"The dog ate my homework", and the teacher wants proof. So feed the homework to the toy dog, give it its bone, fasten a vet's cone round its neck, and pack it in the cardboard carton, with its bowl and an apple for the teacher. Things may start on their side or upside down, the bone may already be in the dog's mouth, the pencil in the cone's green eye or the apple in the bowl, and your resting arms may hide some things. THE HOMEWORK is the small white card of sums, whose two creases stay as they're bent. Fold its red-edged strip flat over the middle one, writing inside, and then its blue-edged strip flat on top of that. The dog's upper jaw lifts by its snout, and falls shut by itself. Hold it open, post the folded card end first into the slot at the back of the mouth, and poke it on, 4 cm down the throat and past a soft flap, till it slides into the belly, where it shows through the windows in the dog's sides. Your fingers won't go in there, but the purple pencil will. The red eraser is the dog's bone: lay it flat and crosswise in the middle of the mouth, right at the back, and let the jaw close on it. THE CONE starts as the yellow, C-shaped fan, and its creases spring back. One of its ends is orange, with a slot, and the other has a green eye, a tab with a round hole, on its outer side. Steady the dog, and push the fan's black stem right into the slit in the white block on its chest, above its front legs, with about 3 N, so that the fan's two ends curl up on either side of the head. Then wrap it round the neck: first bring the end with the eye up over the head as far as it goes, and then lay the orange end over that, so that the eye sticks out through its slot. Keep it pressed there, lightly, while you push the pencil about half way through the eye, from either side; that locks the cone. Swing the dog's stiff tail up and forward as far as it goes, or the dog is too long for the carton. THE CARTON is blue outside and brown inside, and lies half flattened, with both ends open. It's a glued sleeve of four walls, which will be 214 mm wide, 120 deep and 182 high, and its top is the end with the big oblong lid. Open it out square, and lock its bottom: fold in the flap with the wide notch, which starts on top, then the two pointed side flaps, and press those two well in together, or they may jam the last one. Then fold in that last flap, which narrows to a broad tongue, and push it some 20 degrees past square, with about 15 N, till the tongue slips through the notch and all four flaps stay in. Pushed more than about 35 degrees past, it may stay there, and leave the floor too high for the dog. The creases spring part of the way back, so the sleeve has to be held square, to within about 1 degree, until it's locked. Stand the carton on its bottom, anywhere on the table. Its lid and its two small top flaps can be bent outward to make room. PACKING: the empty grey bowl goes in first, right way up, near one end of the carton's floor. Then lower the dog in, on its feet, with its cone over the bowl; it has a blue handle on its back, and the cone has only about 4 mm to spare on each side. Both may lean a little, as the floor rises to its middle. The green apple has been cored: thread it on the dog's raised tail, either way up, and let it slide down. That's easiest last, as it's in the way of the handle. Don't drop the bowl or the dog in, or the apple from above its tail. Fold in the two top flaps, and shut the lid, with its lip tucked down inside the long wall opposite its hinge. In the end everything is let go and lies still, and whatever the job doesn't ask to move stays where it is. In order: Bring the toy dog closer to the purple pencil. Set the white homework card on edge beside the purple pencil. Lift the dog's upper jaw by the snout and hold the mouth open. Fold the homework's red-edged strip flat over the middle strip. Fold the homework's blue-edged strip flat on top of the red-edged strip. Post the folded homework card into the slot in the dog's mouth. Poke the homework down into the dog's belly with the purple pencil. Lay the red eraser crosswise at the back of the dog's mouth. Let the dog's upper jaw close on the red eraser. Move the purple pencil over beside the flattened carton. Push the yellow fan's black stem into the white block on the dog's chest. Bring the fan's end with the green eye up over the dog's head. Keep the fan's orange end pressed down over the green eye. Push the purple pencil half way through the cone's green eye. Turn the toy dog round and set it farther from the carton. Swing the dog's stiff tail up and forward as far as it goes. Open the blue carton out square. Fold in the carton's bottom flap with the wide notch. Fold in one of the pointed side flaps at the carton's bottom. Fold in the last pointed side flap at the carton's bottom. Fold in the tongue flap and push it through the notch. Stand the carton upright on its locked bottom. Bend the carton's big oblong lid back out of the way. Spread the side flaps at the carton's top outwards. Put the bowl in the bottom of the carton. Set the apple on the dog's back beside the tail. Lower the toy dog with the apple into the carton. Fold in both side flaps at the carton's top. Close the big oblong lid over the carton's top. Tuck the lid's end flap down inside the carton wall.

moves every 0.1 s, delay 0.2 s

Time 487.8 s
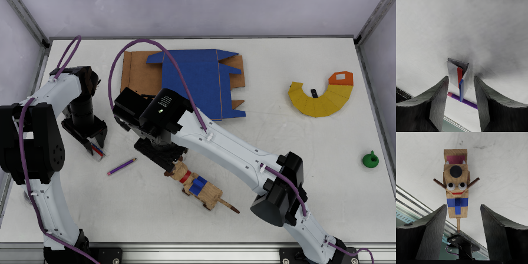C565 R485680316491599513556494583047 L418716338480594473561534572035

R475492505501502513500 L495499498495499505500
R477494504501501513500 L495499498495499505500
R476495504501501513500 L495499498495499505500
R478495503500501512500 L495500498496500505500
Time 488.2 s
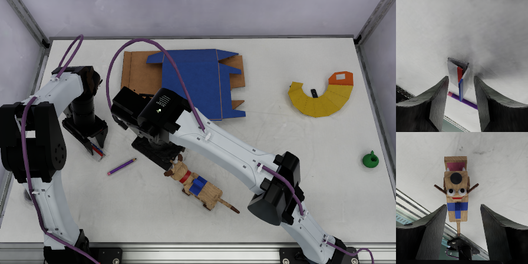C565 R483680317489598515556494583047 L418715338478593472561536571035

R481493501500501511500 L495500498497500504500
R483493500499501510500 L495500498497500504500
R483493500499502510500 L495500498497499503500
R484493499499502510500 L495500498497499503500
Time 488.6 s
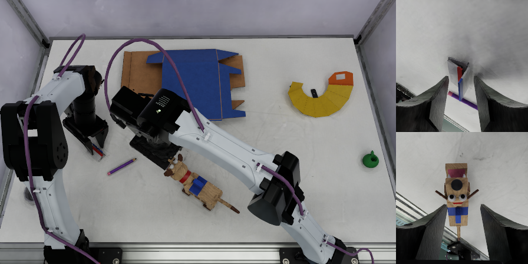C565 R481681318487598516556494583047 L418715338477593470560537570035

R484493499499501510500 L495500498497499503500
R484492499499501510500 L496500498497500503500
R484492499499502510500 L496500498497500503500
R485491498499502510500 L496500498497500503500
R485491499499502510500 L495500498497500503500
